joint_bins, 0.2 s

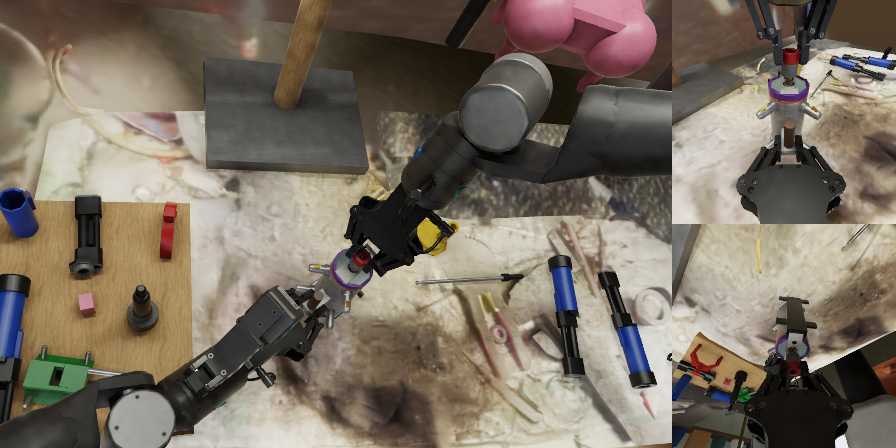R joints 124 15 -132 -89 -128 -2 -62, 388 -30 154, -14 17 -98, -72 -70 -2, 19. L joints -68 53 124 -114 -55 -25 20, 362 9 58, 56 -79 -25, -82 -57 -1, 18. Camera 154 193 707, 43 -30 -85, -11 -95 28

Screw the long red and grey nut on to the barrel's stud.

132 134 128 115 150 86 147 0 128 128 128 128 128 128 128 0
